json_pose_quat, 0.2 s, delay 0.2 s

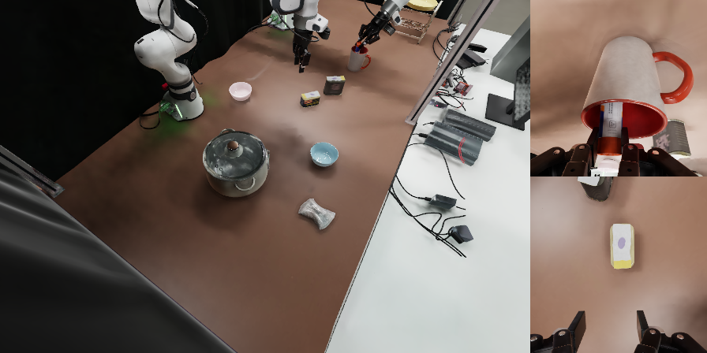R 434 -195 215, 0 -1 -100, 75 -66 1, 58. L 572 283 131, -36 -56 -75, 86 -50 -4, 26. Camera 836 -1125 857, -29 46 -84, 85 53 0
{"right": {"position": [0.434, -0.195, 0.215], "rotation": [0.005, 0.911, 0.413, 0.000], "gripper": 0.058}, "left": {"position": [0.572, 0.283, 0.131], "rotation": [0.159, 0.807, 0.473, -0.315], "gripper": 0.026}}

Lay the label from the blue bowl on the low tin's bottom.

{"right": {"position": [0.435, -0.196, 0.215], "gripper": 0.057}, "left": {"position": [0.582, 0.275, 0.119], "rotation": [0.180, 0.807, 0.469, -0.310], "gripper": 0.004}}
